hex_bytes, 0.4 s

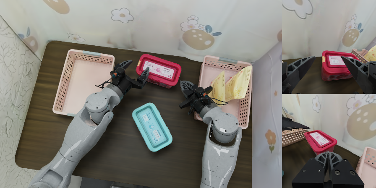R 175 856 278, -47 39 79, 86 1 50, 0. L -9 829 348, 55 31 78, 83 -26 -49, 78. Camera 954, 0 96 26, 100 0 0

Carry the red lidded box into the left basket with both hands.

7E47FA92D800800800FFF78A88189E800800800010
